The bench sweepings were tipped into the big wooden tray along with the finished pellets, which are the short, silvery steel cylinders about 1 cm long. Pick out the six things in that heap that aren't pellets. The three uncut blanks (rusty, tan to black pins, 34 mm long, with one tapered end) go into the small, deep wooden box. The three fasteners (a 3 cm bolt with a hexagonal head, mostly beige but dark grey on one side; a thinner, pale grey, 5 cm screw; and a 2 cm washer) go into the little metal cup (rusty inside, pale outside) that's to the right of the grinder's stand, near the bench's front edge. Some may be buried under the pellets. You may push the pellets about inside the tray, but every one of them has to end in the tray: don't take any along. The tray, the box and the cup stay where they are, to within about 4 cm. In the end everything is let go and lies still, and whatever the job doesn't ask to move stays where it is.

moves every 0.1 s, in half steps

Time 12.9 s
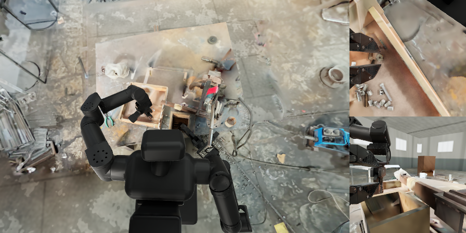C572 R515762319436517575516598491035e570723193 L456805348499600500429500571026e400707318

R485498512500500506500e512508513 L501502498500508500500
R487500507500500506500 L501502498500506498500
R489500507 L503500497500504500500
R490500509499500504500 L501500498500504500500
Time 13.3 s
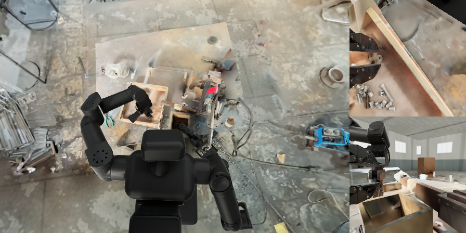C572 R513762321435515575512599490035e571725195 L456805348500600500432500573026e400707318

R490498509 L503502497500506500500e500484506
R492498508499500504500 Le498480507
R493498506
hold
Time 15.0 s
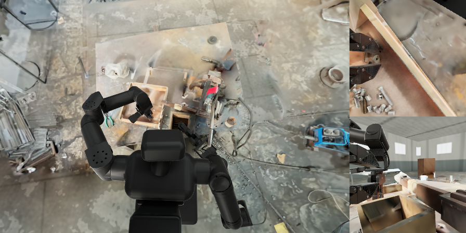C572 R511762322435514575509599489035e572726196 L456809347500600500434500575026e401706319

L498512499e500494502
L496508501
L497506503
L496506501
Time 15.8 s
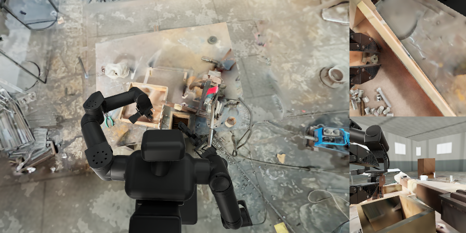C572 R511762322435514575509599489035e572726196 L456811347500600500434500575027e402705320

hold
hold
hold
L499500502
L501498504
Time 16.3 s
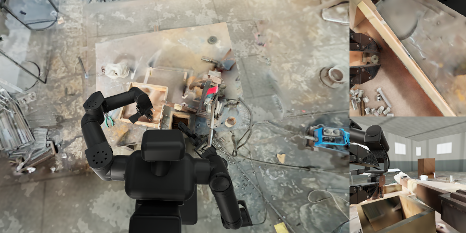C572 R511762322435514575509599489035e572726196 L456811347500600500434500575027e402706320

L503498503
L505498505
L503500503
hold
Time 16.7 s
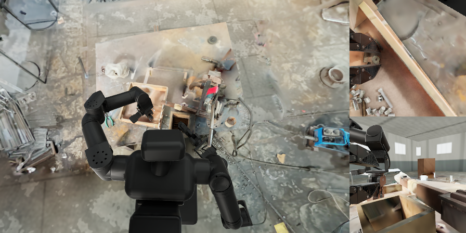C572 R511762322435514575509599489035e572726196 L457811348500600500434500575027e403706320

hold
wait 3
L500500502500500500474
L500500502500500500474
L501500498500500498482
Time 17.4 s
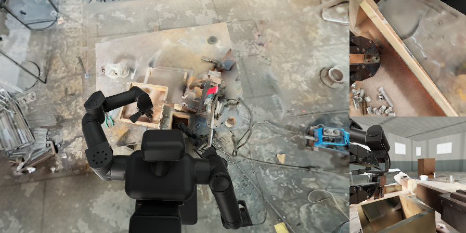C572 R511762322435514575509599489035e572726196 L457811348499600500434500575018e403705320

L501500498500500500484
L498500499500500500484
L500500500500500500484
hold
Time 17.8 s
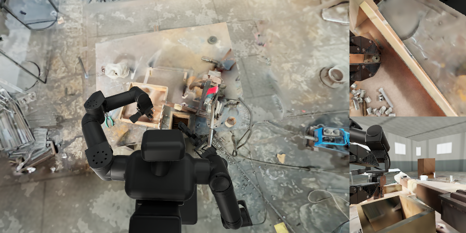C572 R511762322435514575509599489035e572726196 L457811348500600500434500575018e403705320

hold
L500474500
L500448500
L500418508
L500404508
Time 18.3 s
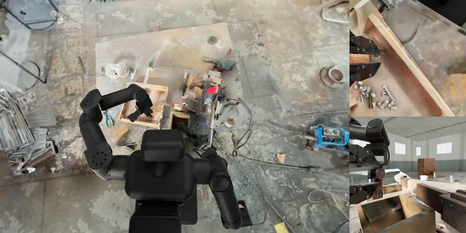C572 R511762322435514575509599489035e572726196 L457800347499600499434501575018e400701321

L501414510
L501428510
L500460506
L500484506e497480503
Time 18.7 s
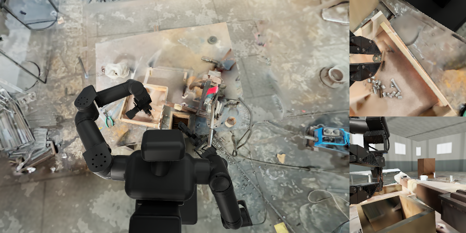C572 R511762322435514575509599489035e572726196 L457788348500600500434500575018e398695321

Le499488502
hold
hold
hold
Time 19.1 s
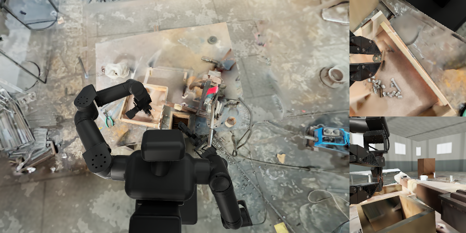C572 R511762322435514575509599489035e572727197 L457788348500600500434500575018e398694322

R491500504500500500540 L500496502498490499490
R482498511502500501540 L503490503494480500490
R472494518503502503532 L499486511492470502490
R468494521503502503514 L502484514490464502490
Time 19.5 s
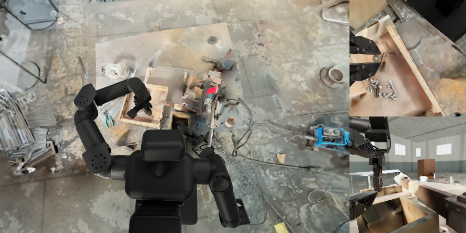C572 R507761324435513575508599490072e570729198 L458786348501600494423504563018e399692322

R461494525e489526521 L502484514490462501490
R458494527503500503500e492528527 L501486512490462501490
R451492525505498503500 L499486513488462503490
R451494527505500503500 L497484513488462503490
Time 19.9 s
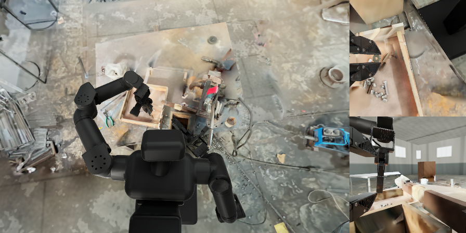C572 R498760329435510575507599493074e567734202 L459782350503599486408508539018e399690322

R452492531505500505500 L499484513490464502490
R452492529503500505500e490528534 L501484512490462501490
R454492530503500503500e497526536 L499484513490462501490
R449494526505498503500 L499484511490462502490
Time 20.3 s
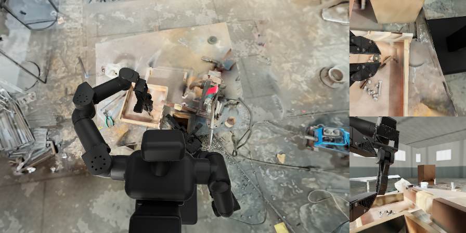C572 R489759334435506575504600495074e564740208 L460779352507598480401510513018e397689322

R449494528 L501484510488462503490
R450492529503500505500 L500484508488462501490
R452490531505500505500e494524541 L501484510490462501490
R454494530e502524547 L501484510490462501490
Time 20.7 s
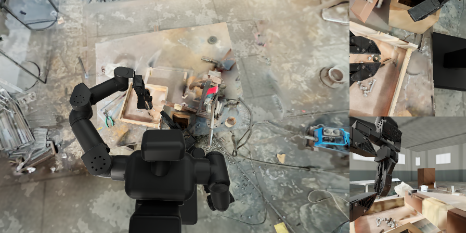C572 R480758340435503576501600498074e559745215 L461775354513596474402510484018e394689320

R452498529504498501500 L504484507488464501490e482508488
R452502531 L502484508488464501490e482510486
R456504536503500503500 L509484504489462499490
R460506537e498520554 L509484502490464501490
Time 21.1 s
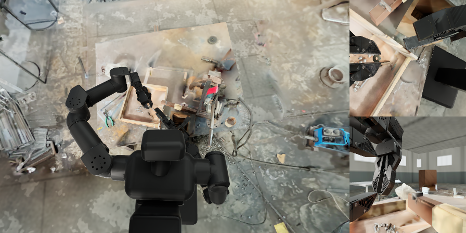C572 R472759346435501576500600499074e555749222 L462772355520593471410506458018e391689318

R475504525e520512546 L506490500494480501490
R478506518 L510490499494480501490
R478510518 L514488497492472500490
R482508519 L509490496494478500490
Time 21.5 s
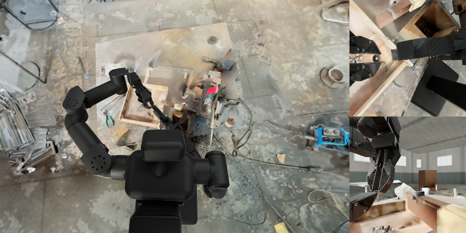C572 R467761350434501575500600500074e557751229 L463770354525592469418503443018e389689317

R487504514e514504531 L511494493496488501490
R492502510e523502531 L514496490498492500490
R491502506 L513498488498494499490
R493502506 L510498491498494500490
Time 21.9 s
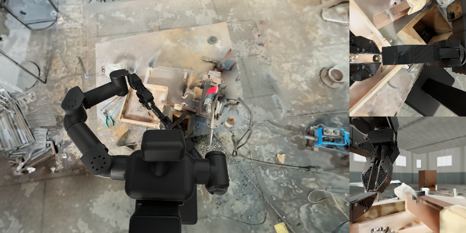C572 R466761352434500575500600500074e559751234 L466770352526591469422501438018e388688316

R496502507 L509500494498494500490
R495502505e514500521 L510500491498496500490
R493500506e519500524 L508500492498496500490
R493502504 L508500492498496500490
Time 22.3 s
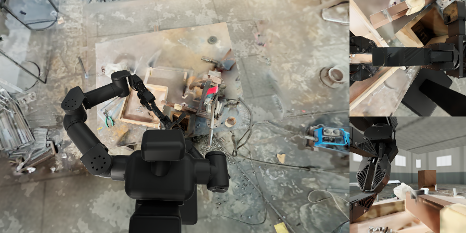C572 R465762353435500576500600500074e560752236 L467770350527591468424500435018e388688316

R495500503 L503500497e497508495
Le497508495
hold
hold
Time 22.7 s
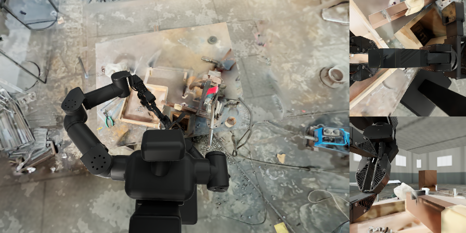C572 R465762353434500575500600500074e561752237 L468770350527591468424500435018e388689316

hold
L500500500500498500514
L500500500500498500510
L500500500502500500508
hold
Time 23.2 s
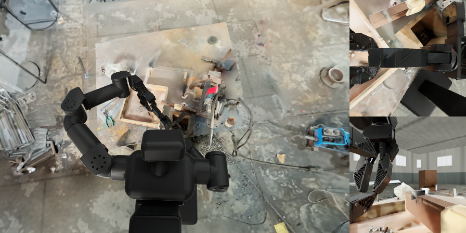C572 R465762353434500575500600500074e561752237 L468770350527591469425500434026e387689315

hold
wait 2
L489484513
L478468526
L471458539
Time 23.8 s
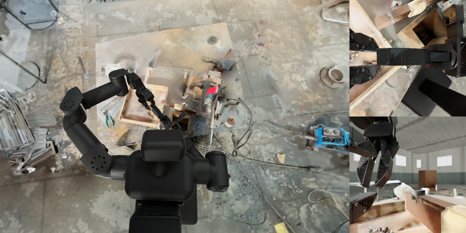C572 R465762353434500575500600500074e561752237 L465766353527591468424500435026e387688315

L471458539
L482474525
L495490512
hold
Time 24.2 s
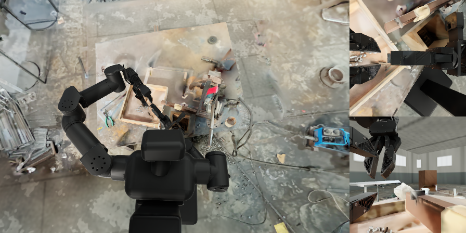C572 R465762353434500575500600500074e560752237 L462762357527591469425500434026e387687315

hold
R500500500500500500460 L498502500
R500500500500500500460 L495508503
R500500500500500500460 L491514506503500503500
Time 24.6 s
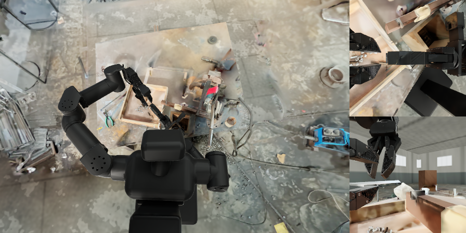C572 R465762353434500575500600500043e561752238 L461763357527591469425500434026e387687315

R500500500500500500460 L491518506
R500500500500500500463e516498512 L493518504503500503500
R500500500500500500474e519498516 L491522506503498503500
R500500498502500500489 L489524507503498505500
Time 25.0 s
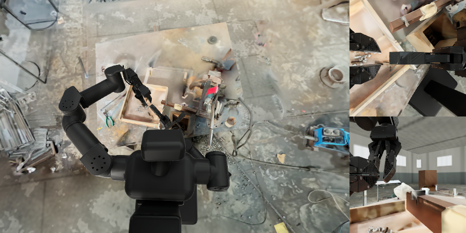C572 R465762353434500575500600500004e563751239 L460766359525593472425500434026e387687315

L486526510503498505500
R527502483498500499500 L486526510503500505500
R551502466495500497500 L486528510503500505500
R566504458495500495497 L489526507503500505500
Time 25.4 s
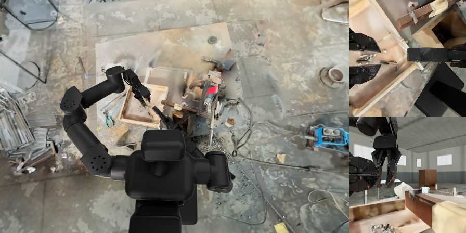C572 R471762349434502575501600498004e568749235 L457770361522594475425500433026e387688316

R565502456495500495497 L491522504503498503500
R566502458 L491520504503498503500
R542502473 L492514502
R542504473497502497497 L493514504
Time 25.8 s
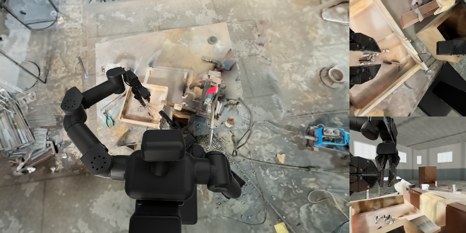C572 R481762342434505575503600496004e578743228 L456773363521595477426500433026e387689316

R553498466495502497497 L491518506503500503500
R566502458495502495497 L489522507
R542502473 L494514501501500504500
R542504473 L495514503503498503500
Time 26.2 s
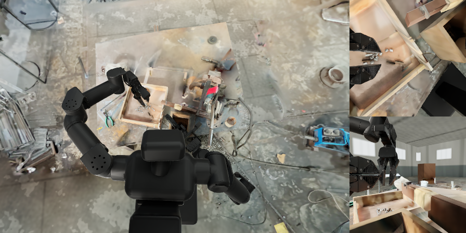C572 R491761336435508575505600494004e587735223 L454776364519596479426500432026e388690316

R553500466498500499497 L495516503e499512496
R566504458495500495497e551436466 L491520504503500503500
R542502473e528458474 L492514502
R542504471495500495497 L493512506
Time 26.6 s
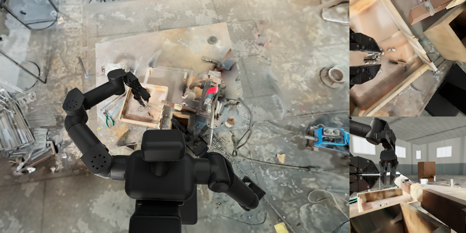C572 R500762329435511575507599492004e595726218 L453779365517597480426500432026e388691315

R553502464492500494497 L491514506503500503500
R563504457492500492497 L491518506
R540504471495500495497 L496514501
R540506469492500492497 L495516503503498503500
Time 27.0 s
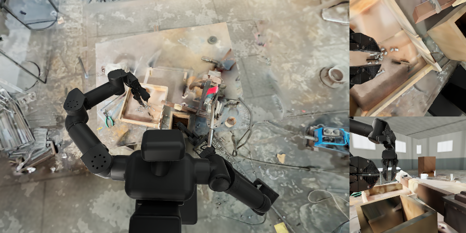C572 R510762323435517574511599487004e604713216 L451781367516597482427500432026e388692316

R552504462489500490497 L493518506
R560504453487498489497e544400501 L492520502503500503500
R537506466490500492497e522436496 L492514502
R539508467489500488497 L494514501
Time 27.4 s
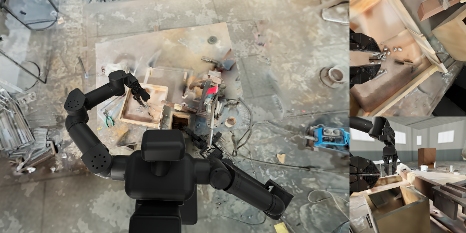C572 R519762316436526572518596481004e610698216 L450783368514598484427500431026e388692316

R550508462486500485497 L493516504503500503500
R559508456483498484497 L489520507
R539508467487500491497 L494514501
R548510479487500489497 L493516504501500504500
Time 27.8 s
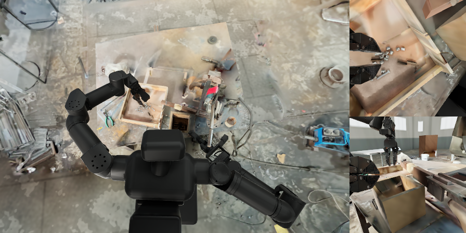C572 R529764308438539568527592472004e610684211 L448786369513598486427500431026e389693316

R559510481483500484497 L493518504503500503500
R576508482484500479497e474452457 L493520504503498503500
R575508493483500482497 L489522505503498505500
R580512506483502482497 L489522507
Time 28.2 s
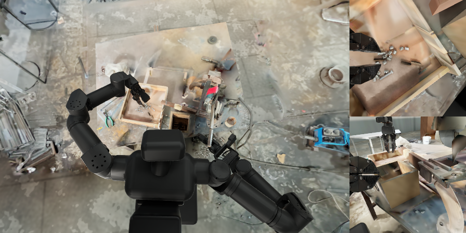C572 R542767305443555561539583460004e607676206 L447789371510599489428500431026e389694316

R577510511485500483497 L491520504503500503500
R550506508493500489497 L492514502
R549508514493500489497 L494514501
R560512516486500487497 L491516504503500503500
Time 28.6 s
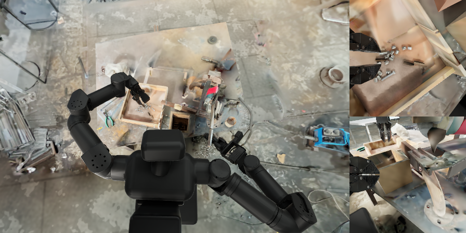C572 R554769305448566555547575453004e607673207 L445791372509599490428500431026e390695316

R573512527485500483497 L489520507503498505500
R545506521493500489497 L496514501
R544508520493500489497 L494516501
R556514517487500489497 L491518504503500503500
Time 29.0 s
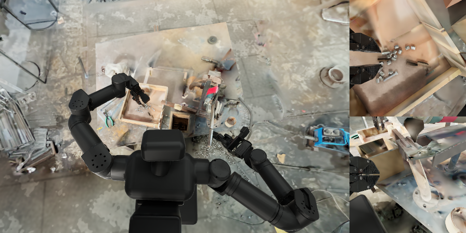C572 R565771308455575548554566447004e610673211 L444794373507599492429500430026e390695316

R571514525486500485497 L489520505
R544508520491500490497 L496514501e501514498
R541510522491500490497 L495514503503500503500e501514496
R552520526484498488497 L495516505
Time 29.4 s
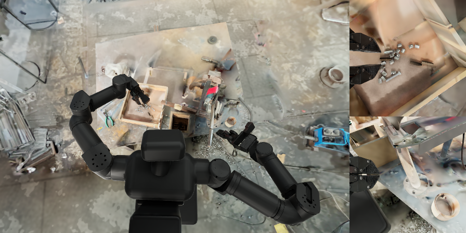C572 R577774311462583540560555442004e613673217 L442797374505600494429499430026e391697316

R565522535483498484497 L493518506503500503500
R538512525491500490497 L495512503
R532516529491500490497 L496512501502500501500
R541528533484500486497 L493516504503498503500
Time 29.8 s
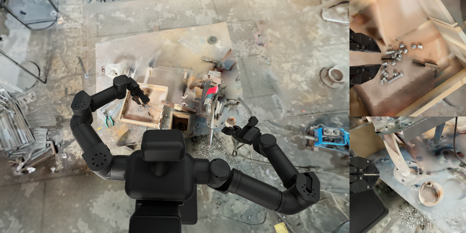C572 R585777314469589533565545438004e616674225 L442798375504600496429500430026e391698316

R546530542483498484497 L490518502
R541534545483498484497 L493518504503500503500
R540538550483498482497 L493518504
R533536547483498484497 L494516501
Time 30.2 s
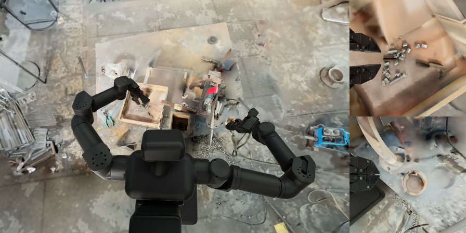C572 R597785323483597518571525434004e620679242 L440802377502600498429500429026e392699316

R530536546484500486497 L493514504501500504500
R526536543486500487497 L495512503
R520532538489500488497 L496512501
R516526529489500490497 L496510501502500501500
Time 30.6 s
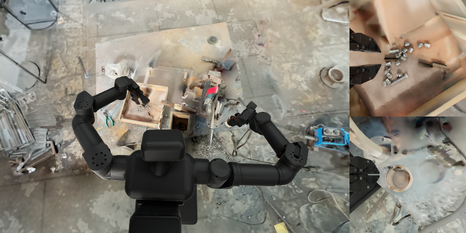C572 R603791330492599509573512433004e620683255 L439803378501600499430500429026e393700317

R507516519492500494497 L498508499
R504514515495500495497 L497506497
R506516515495500495497 L494508500
R504516515495500495497 L494508500
